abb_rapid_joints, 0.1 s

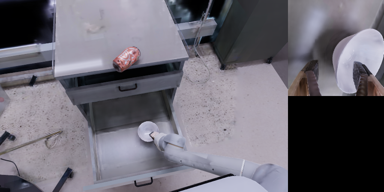R joints -51 68 75 106 -92 43 -53, 464 -152 -436, 47 21 -85, 78 34 52, 55. Camera 157 -10 672, 47 -13 -87, -26 -97 0
MoveAbsJ [-50.9,68.5,74.7,105.7,-92.4,43.3,-53.3], vmax, fine, tool0;
g_MoveTo 55.5;

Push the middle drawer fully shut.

MoveAbsJ [-54.8,62.5,76.5,109.5,-86.0,41.8,-55.3], vmax, fine, tool0;
g_MoveTo 55.6;
